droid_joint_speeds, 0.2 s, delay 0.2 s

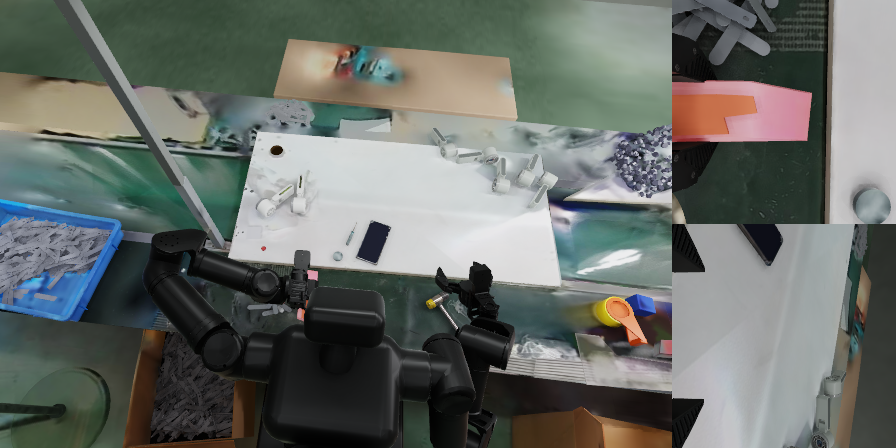R joints 27 -11 -35 -156 -4 68 42, 382 -353 123, 81 18 -56, 25 -97 5, 108. L joints 87 126 55 -147 144 -13 74, 256 115 12, 11 0 -99, 3 -100 0, 49. Camera -113 2 1251, 47 3 -88, 9 -100 1

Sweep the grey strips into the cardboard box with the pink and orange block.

[0.00, 0.00, 0.00, 0.00, 0.00, 0.00, 0.00, 0.00, -0.17, -0.47, -0.15, -0.03, -0.11, 0.41, -0.10, 0.67]
